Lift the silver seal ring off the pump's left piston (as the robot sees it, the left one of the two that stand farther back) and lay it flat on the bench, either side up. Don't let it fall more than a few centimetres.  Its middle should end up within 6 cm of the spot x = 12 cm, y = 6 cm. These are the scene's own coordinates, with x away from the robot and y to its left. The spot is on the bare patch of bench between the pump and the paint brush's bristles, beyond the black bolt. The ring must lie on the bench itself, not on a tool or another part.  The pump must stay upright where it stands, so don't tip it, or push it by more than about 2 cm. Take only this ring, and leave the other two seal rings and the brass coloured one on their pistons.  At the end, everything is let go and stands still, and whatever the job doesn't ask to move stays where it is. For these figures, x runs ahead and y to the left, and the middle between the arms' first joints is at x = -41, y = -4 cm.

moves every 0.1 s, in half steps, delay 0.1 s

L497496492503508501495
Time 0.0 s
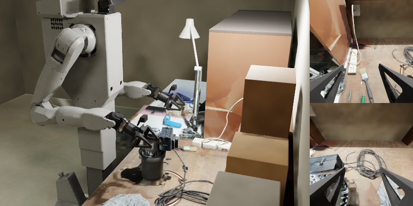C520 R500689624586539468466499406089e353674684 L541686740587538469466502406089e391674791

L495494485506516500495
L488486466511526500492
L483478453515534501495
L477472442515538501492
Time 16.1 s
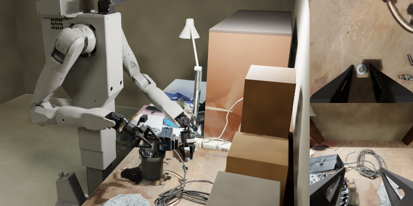C520 R500689624586539468466499406089e353674684 L547752699509587451402500482042e474671804

L494422519
L500424534
L501436538
L494466524
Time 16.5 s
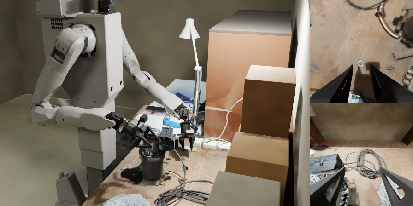C520 R500689624586539468466499406089e353674684 L547736703509587451402501483042e475668811

L491492510
L493504505
L492506501
L494504500
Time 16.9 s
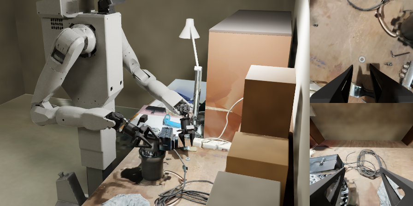C520 R500689624586539468466499406089e353674684 L547734704510587451402501483042e475666814

L494504500
L494504500
L496502499
hold
hold
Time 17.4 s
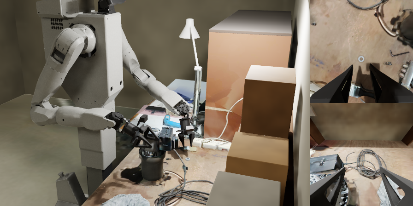C520 R500689624586539468466499406089e353674684 L546735704509587451402500483042e474666814

hold
hold
hold
hold
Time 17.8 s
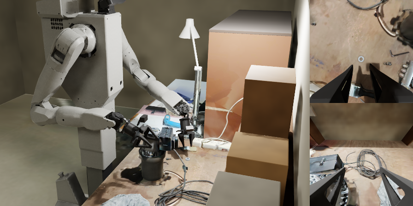C520 R500689624586539468466499406089e353674684 L546735704509587451402500483042e474666814

hold
hold
hold
hold
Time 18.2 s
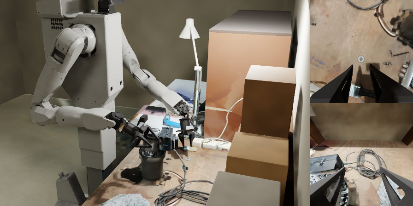C520 R500689624586539468466499406089e353674684 L546735704509587451402500483042e474666814

hold
hold
hold
hold
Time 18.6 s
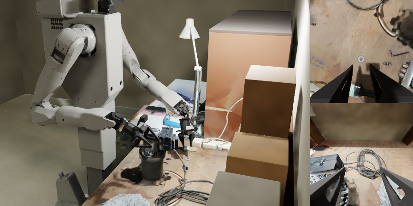C520 R500689624586539468466499406089e353674684 L546735704509587451402500483042e474666814

done
